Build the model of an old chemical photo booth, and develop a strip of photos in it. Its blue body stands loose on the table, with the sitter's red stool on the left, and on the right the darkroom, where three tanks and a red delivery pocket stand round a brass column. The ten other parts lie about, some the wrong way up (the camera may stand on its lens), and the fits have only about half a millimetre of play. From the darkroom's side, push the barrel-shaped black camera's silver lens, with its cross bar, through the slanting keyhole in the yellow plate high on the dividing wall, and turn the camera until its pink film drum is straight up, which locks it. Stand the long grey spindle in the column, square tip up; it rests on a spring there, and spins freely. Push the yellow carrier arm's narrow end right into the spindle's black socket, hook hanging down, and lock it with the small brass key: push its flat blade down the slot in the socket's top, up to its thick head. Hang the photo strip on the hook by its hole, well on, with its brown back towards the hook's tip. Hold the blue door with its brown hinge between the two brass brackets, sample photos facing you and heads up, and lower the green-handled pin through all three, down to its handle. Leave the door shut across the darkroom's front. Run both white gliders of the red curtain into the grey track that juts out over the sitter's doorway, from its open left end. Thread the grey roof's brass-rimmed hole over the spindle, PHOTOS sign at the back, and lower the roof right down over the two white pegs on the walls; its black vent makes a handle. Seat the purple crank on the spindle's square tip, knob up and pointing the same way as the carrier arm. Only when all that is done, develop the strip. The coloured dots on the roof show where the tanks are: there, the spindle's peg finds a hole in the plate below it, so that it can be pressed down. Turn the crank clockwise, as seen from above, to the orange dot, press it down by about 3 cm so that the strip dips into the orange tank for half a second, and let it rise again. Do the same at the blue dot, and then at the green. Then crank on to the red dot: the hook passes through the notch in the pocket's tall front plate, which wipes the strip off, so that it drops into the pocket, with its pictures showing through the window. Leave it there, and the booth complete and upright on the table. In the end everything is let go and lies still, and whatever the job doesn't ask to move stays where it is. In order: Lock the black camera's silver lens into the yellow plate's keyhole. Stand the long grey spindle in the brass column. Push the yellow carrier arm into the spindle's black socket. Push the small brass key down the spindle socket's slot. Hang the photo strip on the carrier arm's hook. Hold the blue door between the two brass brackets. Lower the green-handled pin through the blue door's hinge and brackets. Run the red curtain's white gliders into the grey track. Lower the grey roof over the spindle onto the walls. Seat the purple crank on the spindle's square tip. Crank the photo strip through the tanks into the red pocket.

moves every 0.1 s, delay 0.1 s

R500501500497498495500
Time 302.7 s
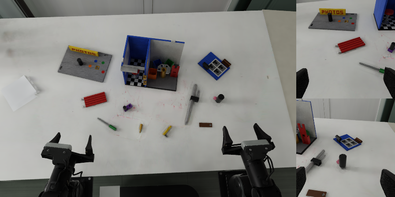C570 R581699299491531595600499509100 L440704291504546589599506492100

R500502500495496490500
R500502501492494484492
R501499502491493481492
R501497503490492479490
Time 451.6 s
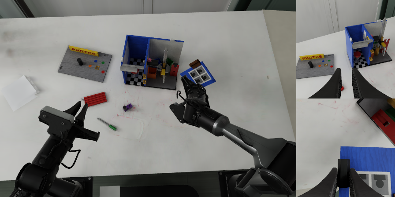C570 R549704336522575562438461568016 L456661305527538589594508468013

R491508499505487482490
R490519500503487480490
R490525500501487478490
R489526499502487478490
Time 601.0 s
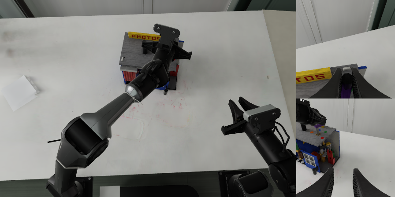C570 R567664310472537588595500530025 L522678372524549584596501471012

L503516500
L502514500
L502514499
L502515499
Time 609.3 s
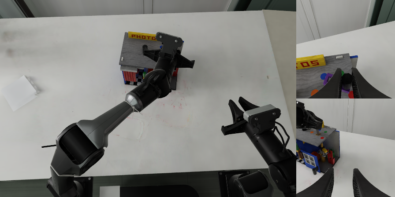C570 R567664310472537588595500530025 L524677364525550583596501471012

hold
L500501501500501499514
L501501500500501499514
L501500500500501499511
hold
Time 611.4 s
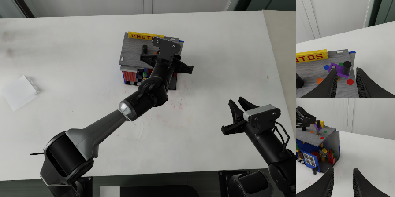C570 R567664310472537588595500530025 L521671356525549583596500471025

L499502498
L499502498
L500502499
hold
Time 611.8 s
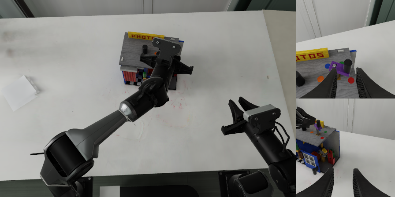C570 R567664310472537588595500530025 L521671355524550583596501472025

hold
hold
hold
hold
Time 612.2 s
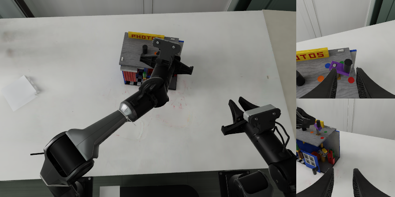C570 R567664310472537588595500530025 L521671355524550583596501472025

hold
hold
hold
hold
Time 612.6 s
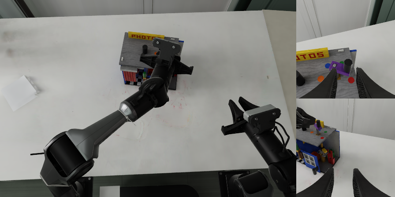C570 R567664310472537588595500530025 L521671355524550583596501472025

hold
hold
hold
hold
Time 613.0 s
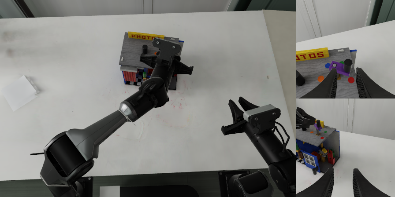C570 R567664310472537588595500530025 L521671355524550583596501472025

done
